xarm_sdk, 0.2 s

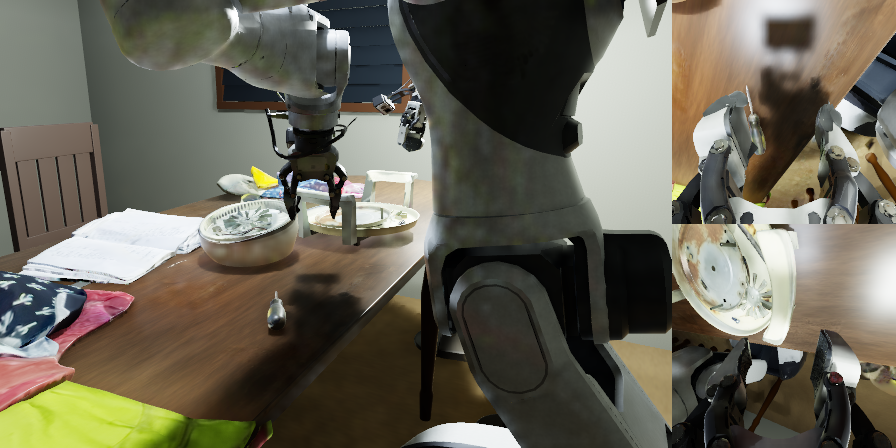R 312 -492 192, 20 36 -91, -6 -92 -38, 56. L 237 105 140, 14 -20 -97, -85 -52 -1, 54. Camera -191 800 332, 47 -85 -25, -87 -49 0
right.set_servo_cartesian([312.3, -491.6, 192.4, -157.6, -9.1, -7.8])
right.set_gripper_position(399)
left.set_servo_cartesian([236.7, 105.1, 139.6, -179.4, -14.2, -58.8])
left.set_gripper_position(384)

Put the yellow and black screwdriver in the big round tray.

right.set_servo_cartesian([312.1, -491.6, 192.2, -157.6, -9.0, -7.8])
right.set_gripper_position(393)
left.set_servo_cartesian([225.3, 173.9, 118.9, -179.8, -12.7, -56.1])
left.set_gripper_position(390)
